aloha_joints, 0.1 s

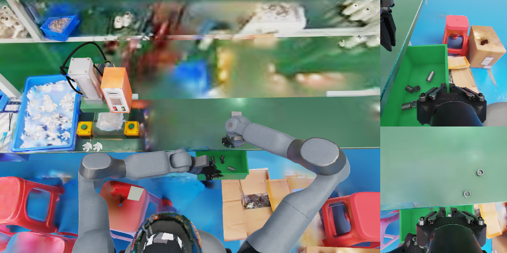R joints -131 -51 73 93 160 -28 43, 513 -232 40, 13 -1 -99, -7 -100 1, 13. L joints -9 -73 78 -81 -57 20 16, 402 -197 -58, 0 -67 -75, -100 0 0, 7. Camera 23 -49 1257, 44 1 -90, -1 -100 -1
[-0.152, -1.278, 1.364, -1.422, -1.000, 0.355, 0.283, 0.07, -2.280, -0.895, 1.273, 1.619, 2.798, -0.496, 0.755, 0.13]

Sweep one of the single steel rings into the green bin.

[-0.152, -1.278, 1.364, -1.422, -1.000, 0.355, 0.283, 0.00, -2.282, -0.894, 1.275, 1.620, 2.798, -0.497, 0.754, 0.13]
